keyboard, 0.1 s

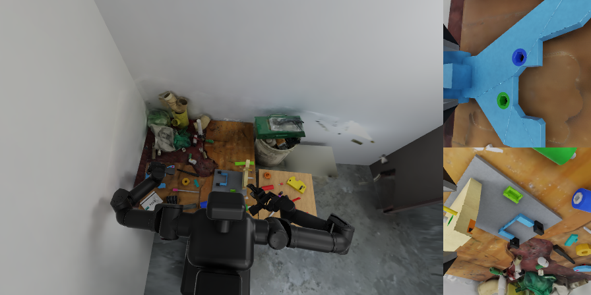R 212 1250 350, -51 64 58, -37 -76 53, 64. L -479 1344 471, -46 89 2, 6 5 -100, 52. Camera 1424, 2 88 47, 100 -2 0

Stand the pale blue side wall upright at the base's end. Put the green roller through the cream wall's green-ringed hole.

R> a1 f2 s1 i1 q2 l2 x1 L> x1
